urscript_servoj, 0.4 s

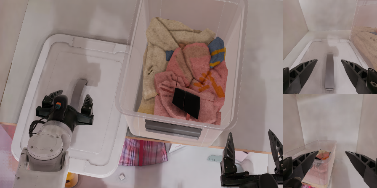R joints -110 -84 90 -110 7 0 10, 472 -161 287, 98 22 1, 22 -98 -2, 79. L joints 74 -82 -92 -56 -4 12 -6, 595 282 76, 87 -1 -50, -1 -100 0, 68. Camera 120 14 1210, 41 7 -91, 17 -99 0
servoj([-1.9112, -1.4695, 1.5637, -1.9169, 0.1170, 0.0043, 0.1743]) # right
rq_move(0) # right
servoj([1.2964, -1.4249, -1.6038, -0.9834, -0.0616, 0.2027, -0.1098]) # left
rq_move(36) # left

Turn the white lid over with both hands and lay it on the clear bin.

servoj([1.0492, -1.4388, -1.5777, -0.5173, -0.0416, -0.0149, -0.1111]) # left
rq_move(129) # left
